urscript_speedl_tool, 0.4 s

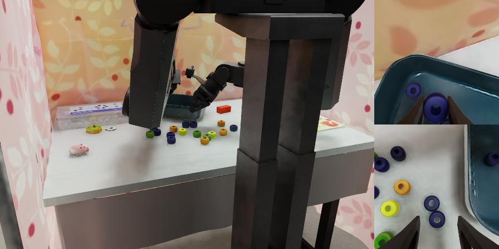R 28 317 1044, -58 79 17, 27 -1 96, 43. L -72 297 1221, 3 76 65, 100 -2 -3, 26. Camera 391, 0 34 94, 100 -1 0

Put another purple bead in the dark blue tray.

speedl(in_tool([-0.013, 0.000, 0.025, 0.01, 0.01, 0.00]), a=5) # right
rq_move(143) # right
speedl(in_tool([-0.001, 0.005, 0.031, -0.05, 0.01, 0.04]), a=5) # left
rq_move(223) # left
